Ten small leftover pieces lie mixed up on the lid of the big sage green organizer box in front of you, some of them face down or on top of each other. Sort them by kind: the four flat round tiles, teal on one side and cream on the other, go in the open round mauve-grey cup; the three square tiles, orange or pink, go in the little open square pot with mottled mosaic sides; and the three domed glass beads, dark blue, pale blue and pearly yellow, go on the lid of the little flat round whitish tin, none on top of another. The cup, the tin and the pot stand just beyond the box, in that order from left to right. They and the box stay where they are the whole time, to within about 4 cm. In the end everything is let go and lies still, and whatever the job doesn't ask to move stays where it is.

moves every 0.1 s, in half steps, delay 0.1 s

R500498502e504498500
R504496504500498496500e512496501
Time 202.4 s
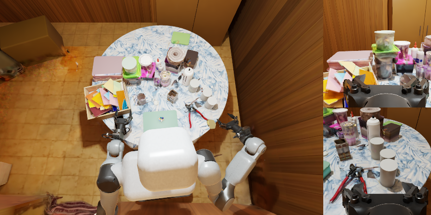C572 R604792329466559573590498544090e579772203 L432787344505524597600500495089e425770184

R508490508498494492500e528490504
R509484515499490488500e544482507
R511478521499488484500e556474507
R512474527499486482500e568468510
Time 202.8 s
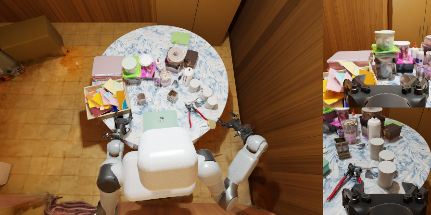C572 R606790332466561572588492548090e585769204 L432787344505524597600500495089e425770184

R510468533499482480500e577460517
R506464538497478476500e587450523
R502462542498476472500e592442530
R495460548498474470500e594432538
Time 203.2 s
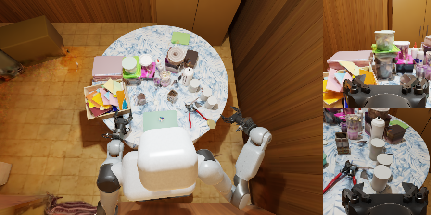C572 R608783339467566567579480558090e599761208 L432787344505524597600500495089e425770184

R485460551496472470500e595422548
R475460557496468470500e597414558
R464462560496466468500e592404570
R454468559496464468500e583398579
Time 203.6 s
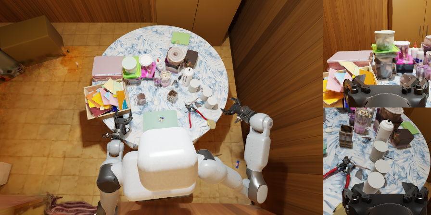C572 R604775350469574560561467572090e617746218 L432787344505524597600500495089e425770184

R438472558496460468500e575392591
R429480556494460468500e564388602
R415488553492458467500e551386613
R403496548492456467500e535386624
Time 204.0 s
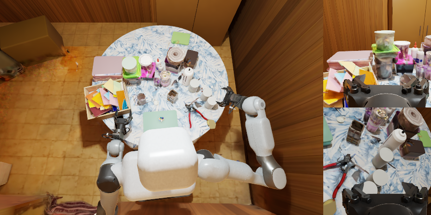C572 R592769361471582550532459585090e631726235 L432787344505524597600500495089e425770184

R393504542494454468500e518386629
R384516531492454469500e502390634
R377528521490454471500e484398639
R369538510490452473500e467406642
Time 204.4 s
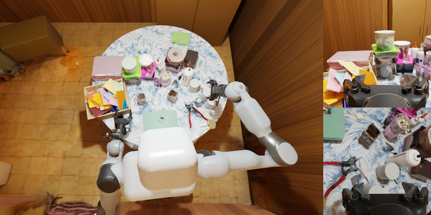C572 R571770369476589538496460591090e634704260 L432787344505524597600500495089e425770184

R370540500492452473500e452410639
R370544490491454475500e436420636
R371558474489454475500e422432634
R376562465489456477500e410444627
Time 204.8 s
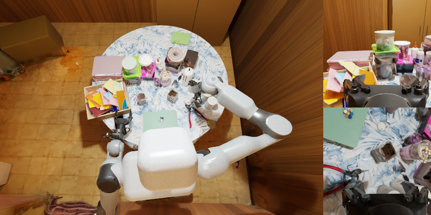C572 R546778369481595526462468587090e624688286 L432787344505524597600500495089e425770184

R381566451487456479500e401454616
R389568443487458481500e396464606
R396568438489460483500e392474596
R404566432489462483500e391482584
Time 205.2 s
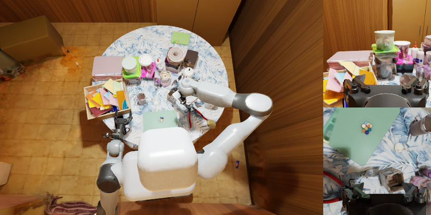C572 R522790360488598514435481573090e606679308 L432787344505524597600500495089e425770184

R414564429489464485500e392488572
R424560427491466487500e396492560
R436554428491470489500e405498548
R444548433493472490500e411502541
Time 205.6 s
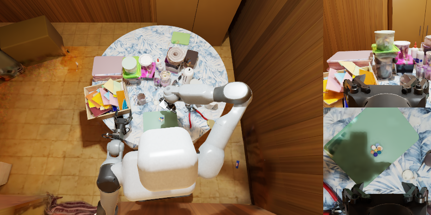C572 R506801347494600506418492557090e586677322 L432787344505524597600500495089e425770184

R454542439492476492500e422504531
R463536446494480494500e432504524
R472530458496484496500e447504517
R482522467496488496500e461506512
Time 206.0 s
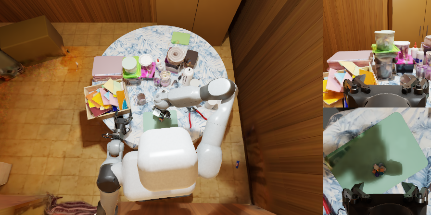C572 R497809336498600501410498544090e572677328 L432787344505524597600500495089e425770184

R491514477496494496500e476504507
R497506490e490502503
R500504496
hold
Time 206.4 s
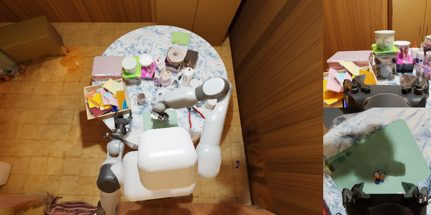C572 R495811333500600500408500540090e567678329 L432787344505524597600500495089e425770184

hold
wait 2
R500508500500506500460
R500514500500512500460
R498526498500522502460
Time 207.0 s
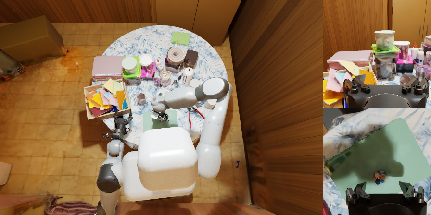C572 R495812333500600500410500543070e567679329 L432787344505524597600500495089e425770184

R498534498500528502460
R500530496498524500467
R500522498498516500480
R498510500500508500493
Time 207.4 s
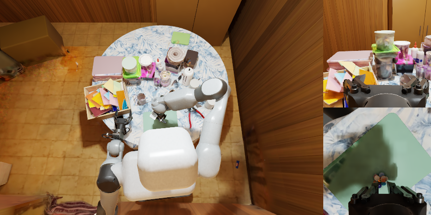C572 R495817333500600500418500557019e567684331 L432787344505524597600500495089e425770184

R498504498
hold
hold
hold
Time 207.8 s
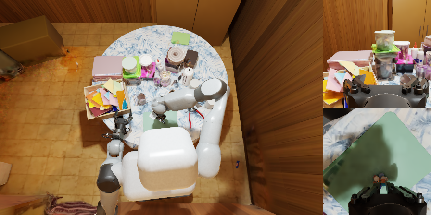C572 R495818333500600500419500559016e567685331 L432787344505524597600500495089e425770184

hold
R498510500
R498522502
R500520500
R502512500
R502504500500500500491
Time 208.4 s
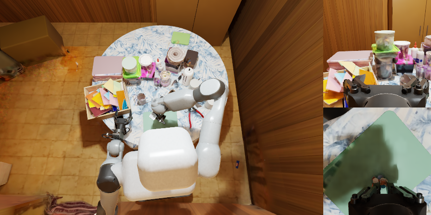C572 R495821333500600500420500560016e566687332 L432787344505524597600500495089e425770184

R502504502500500500491e492490500
R502504500500498500495e492488500
hold
R504494500
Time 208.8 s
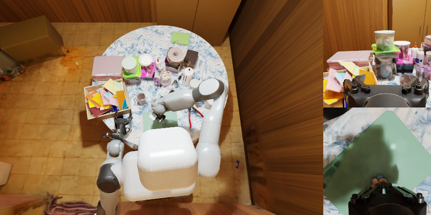C572 R494822333500600500419500559008e565686332 L432787344505524597600500495089e425770184

R504486500
R506464506
R507444514
R508450527
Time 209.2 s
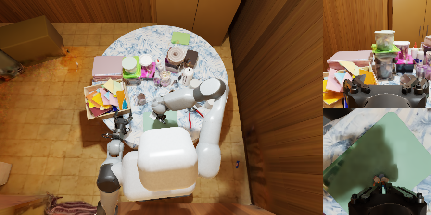C572 R496818333500600499419501559008e566684331 L432787344505524597600500495089e425770184

R510466531
R507484520e502476492
R503492510e496482496
R502496504
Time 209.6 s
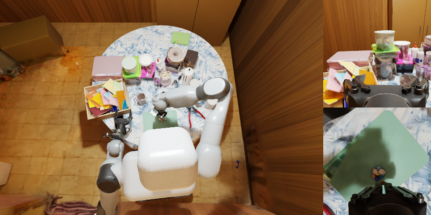C572 R497812336500600499419500559008e568679329 L432787344505524597600500495089e425770184

hold
hold
hold
hold
hold
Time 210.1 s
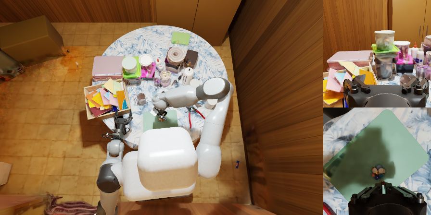C572 R497812337500600500419500559008e568678329 L432787344505524597600500495089e424769184

hold
R511498519500492500500 L512504497498510508460
R520494535500484500500 L526510496493520516460
R540488574502472500500 L547518491488538529460
R552484597502460500500 L565522488486550539460
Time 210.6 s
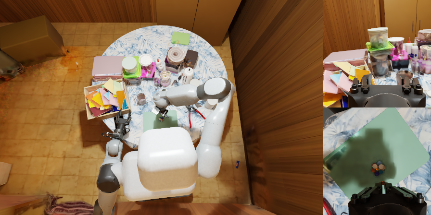C572 R499811341499600499413500549008e569676328 L436789343513529595598508484054e417768186

R561482614502460498500 L569524488485556545469
R561482612502460498500 L573522488485558545482
R561482614504458500500 L571522488485558545494
R561482614502458500500 L573522486485558543500
